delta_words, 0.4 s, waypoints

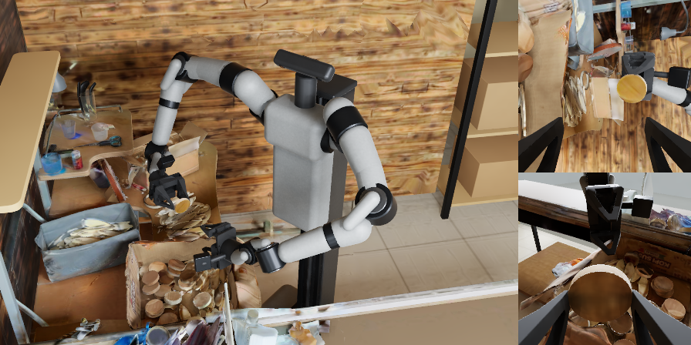R -229 1057 1387, 59 15 -79, -79 -7 -60, 48. L -146 1075 1253, -71 18 68, -5 -98 21, 66. Base. Camera 1267, 0 56 83, 100 0 0

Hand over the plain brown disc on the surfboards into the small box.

R left 16 up 2 away 107 tipaway 13 tipleft 10 close 7 L left 4 down 8 near 22 tipnear 19 cw 11 tipright 11 open 1 B500500499
